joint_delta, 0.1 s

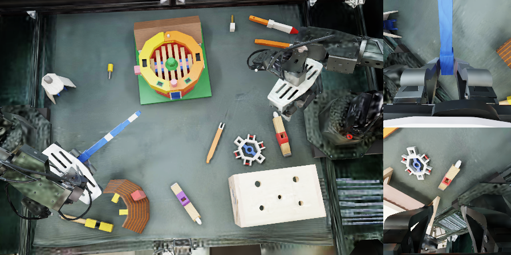R joints -25 -22 40 16 88 20, 12 -293 161, -35 -15 -93, 65 -75 -13, 44. L joints -33 -3 28 14 87 105, -80 237 135, 40 18 -90, -70 -58 -43, 17. Camera -191 -26 901, 23 -2 -97, -5 -100 0

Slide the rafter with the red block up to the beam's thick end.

R468544526522471527505 L519538442577547501483
